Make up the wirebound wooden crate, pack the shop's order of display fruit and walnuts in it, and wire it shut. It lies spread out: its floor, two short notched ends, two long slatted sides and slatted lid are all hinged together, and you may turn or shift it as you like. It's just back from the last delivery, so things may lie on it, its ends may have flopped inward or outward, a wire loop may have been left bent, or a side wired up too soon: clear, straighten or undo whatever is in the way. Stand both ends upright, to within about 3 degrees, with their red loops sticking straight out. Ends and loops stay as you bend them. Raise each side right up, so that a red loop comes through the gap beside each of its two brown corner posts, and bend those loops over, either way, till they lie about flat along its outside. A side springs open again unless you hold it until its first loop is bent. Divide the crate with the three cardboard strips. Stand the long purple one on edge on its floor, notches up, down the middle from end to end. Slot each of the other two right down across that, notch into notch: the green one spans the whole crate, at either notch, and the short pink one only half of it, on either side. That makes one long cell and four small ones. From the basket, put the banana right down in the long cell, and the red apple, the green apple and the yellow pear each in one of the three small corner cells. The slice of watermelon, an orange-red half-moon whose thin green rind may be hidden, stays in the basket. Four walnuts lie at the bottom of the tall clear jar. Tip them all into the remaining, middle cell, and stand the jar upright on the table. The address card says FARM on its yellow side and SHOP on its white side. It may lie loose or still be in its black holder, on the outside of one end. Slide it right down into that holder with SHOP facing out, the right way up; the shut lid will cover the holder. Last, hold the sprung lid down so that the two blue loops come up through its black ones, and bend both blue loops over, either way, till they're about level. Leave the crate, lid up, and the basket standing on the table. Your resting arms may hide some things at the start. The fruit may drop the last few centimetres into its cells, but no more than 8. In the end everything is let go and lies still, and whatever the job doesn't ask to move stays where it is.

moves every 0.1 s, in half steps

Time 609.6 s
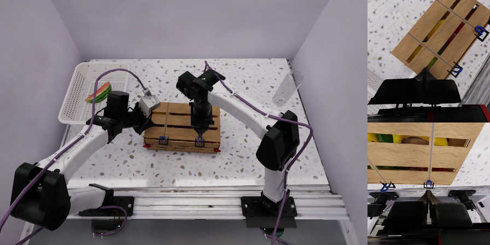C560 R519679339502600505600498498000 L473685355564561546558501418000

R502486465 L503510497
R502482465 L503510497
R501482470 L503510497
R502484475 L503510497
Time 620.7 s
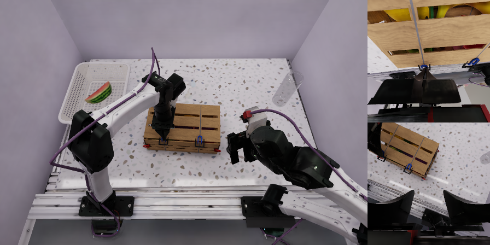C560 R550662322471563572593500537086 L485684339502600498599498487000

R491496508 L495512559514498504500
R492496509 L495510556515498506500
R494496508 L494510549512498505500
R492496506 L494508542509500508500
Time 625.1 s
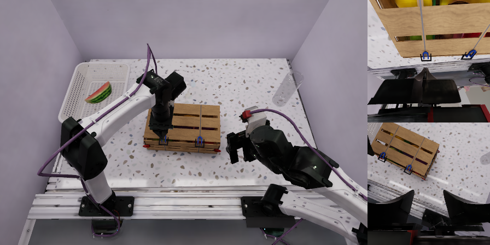C560 R549662323471562573593500537086 L483676336500600505599501488000

R493496504
R494496505
R494498505 L496498501505502496540
R494496505 L490496501508504494540
R493496504 L475490498517506486540
R494496505 L461484494526510481540
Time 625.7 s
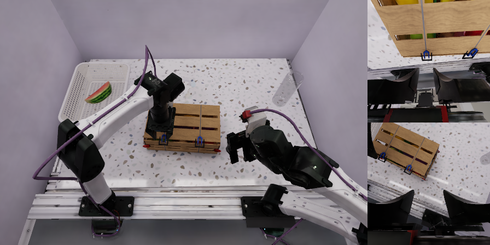C560 R549662323471562573593500537086 L482676334501600507599500487047

R494496505 L448474494536516475540
R494496505 L442468502545518470534
R494496505 L438470507552518472511
R494496505 L440474509555520475505
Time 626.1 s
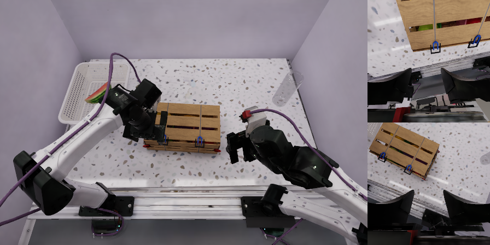C560 R549662323471562573593500537086 L471671330514596525598490481087

R494496505 L445474512556520479500
R493496504 L446474517558520482500
R493496504 L447476518558520488500
R493496504 L450478518556518492500
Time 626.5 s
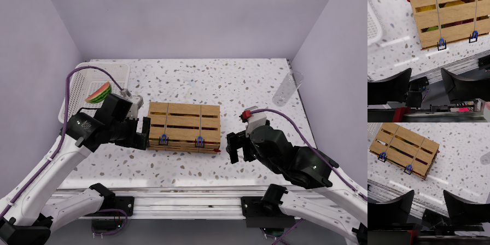C560 R549662323471562573593500537086 L461667327524585548595488472087

R494496505 L467482520546516495500
R494496505 L476484521540514498500
R495496504 L482488523534514500500
R495496504 L482492523530512501500
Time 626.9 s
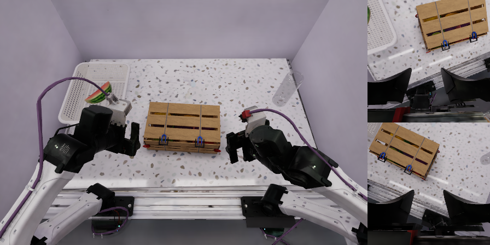C560 R549662323471562573593500537086 L454664326527574562594493466087

R495496504 L486492520527510501500
R495496504 L494492521523508499500
R495496504 L498492520521508498500
R495496504 L497492521520508499500
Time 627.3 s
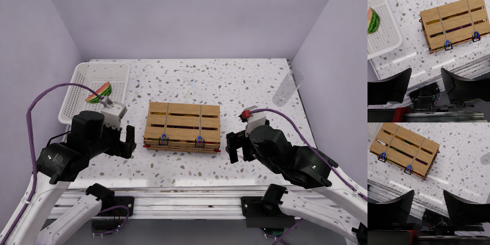C560 R549662323471562573593500537086 L451663326527569567593497465087

R497496503 L493492519523508499500
R496496501 L495492519520508499500
R497496503 L503492519517508499500
R497496503 L507492520514508498500
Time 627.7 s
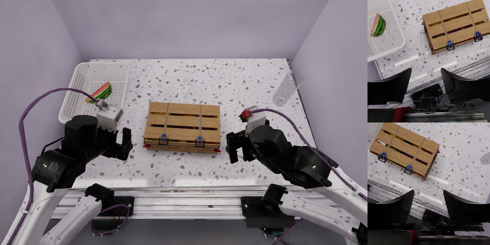C560 R549662323471562573593500537086 L449662326527565571593500464087

R497496503 L510496521512508498500
R496496501 L510496521510506497500
R497496503 L510496521510506497500
R497496503 L510496521510504497500
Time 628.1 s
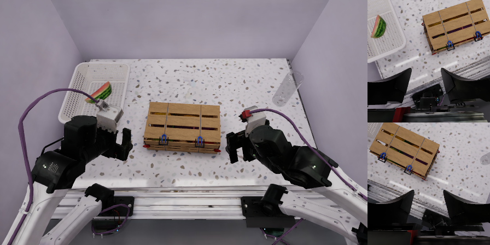C560 R549662323471562573593500537086 L449662326528565571593501463087

R497496503 L510496521509504495500
R494496502 L510496521509504495500
R497496503 L510496521507504496500
R497496503 L510496521509504498500
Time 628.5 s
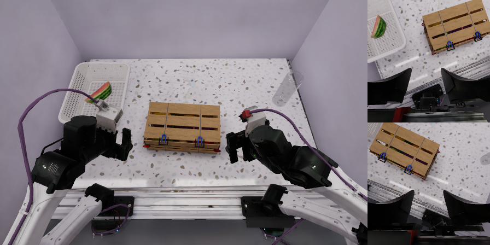C560 R549662323471562573593500537086 L449662326528564571593501463087

R497496503 L510498521509504498500
R494496502 L510498521509504498500
R496496501 L510498521509504498500
R497496503 L510498521509504498500
R497496503 L510496521509504498500
R497496503 L508496519507504496500
R497496503 L509492516507504496500
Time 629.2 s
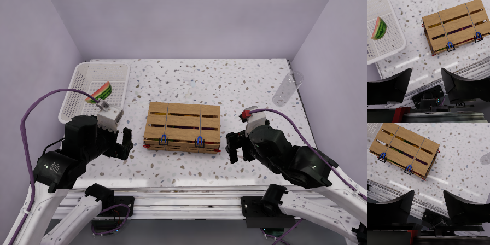C560 R549662323471562573593500537086 L449663327528563572593501462087

R497496503 L507494512506502498500
R497496503 L506496510
R496496501 L506496510
R497496503 L503496510
R497496503 L503496510
R497496503 L505496509
R496496501 L505496509
R496496501 L505496509
R497496503 L503496510
R497496503 L505496509
R497496503 L505496509
R497496503 L505496509
R497496503 L505496509
R497496503 L505496509
R494496502 L505496509
R497496503 L505496509
R497496503 L505496509
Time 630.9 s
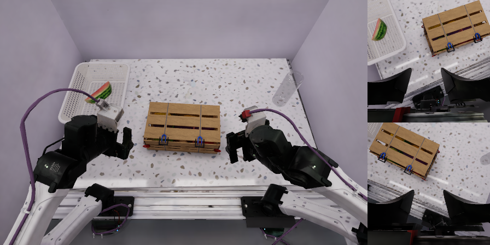C560 R549662323471562573593500537086 L450662328529563573593501462087

R497496503 L505496509
R496498501 L504498507
R494496502 L501498504
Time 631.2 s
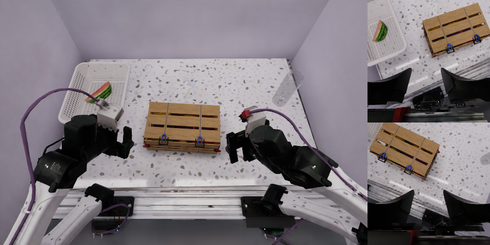C560 R549662323471562573593500537086 L450662328529561573593501462087

done
